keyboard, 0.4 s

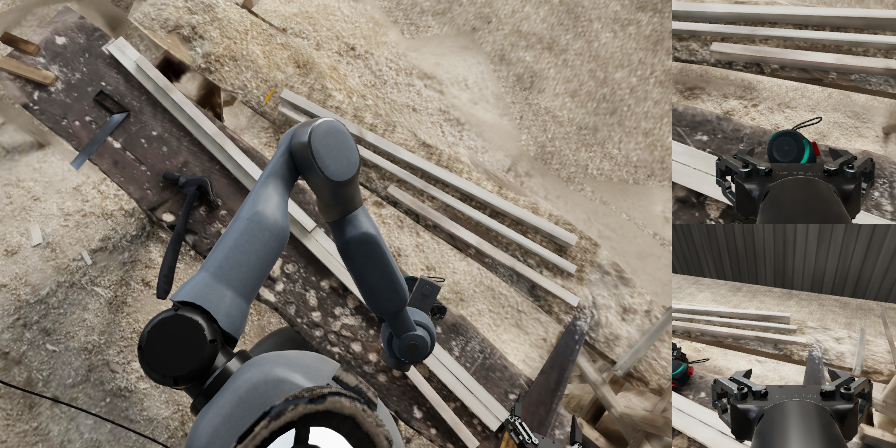R 408 1026 -92, 33 55 77, 92 -2 -39, 103. L 182 1158 144, 19 91 37, 90 0 -45, 103. Camera 1211, 0 97 25, 100 0 0

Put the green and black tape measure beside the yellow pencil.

L> f21 w4 q1 x1
